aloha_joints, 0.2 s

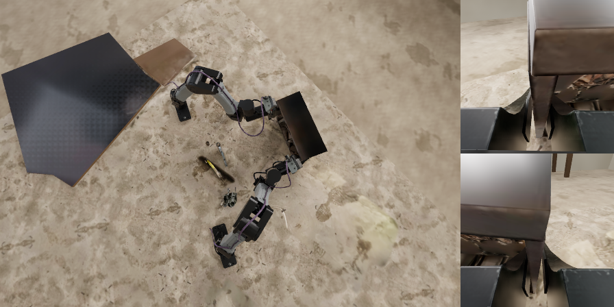R joints 38 124 62 76 31 -8, 491 -128 186, 97 11 22, 11 -99 0, 14. L joints -38 123 61 74 -34 9, 493 142 183, 98 -6 19, -5 -100 -3, 17. Camera 106 -180 1070, 7 20 -98, 95 -32 0
[-0.663, 2.143, 1.072, 1.300, -0.592, 0.160, 0.20, 0.670, 2.164, 1.082, 1.334, 0.543, -0.132, 0.16]

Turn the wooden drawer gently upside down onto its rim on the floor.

[-0.689, 2.136, 0.985, 1.420, -0.349, 0.166, 0.37, 0.700, 2.151, 1.002, 1.423, 0.311, -0.157, 0.32]
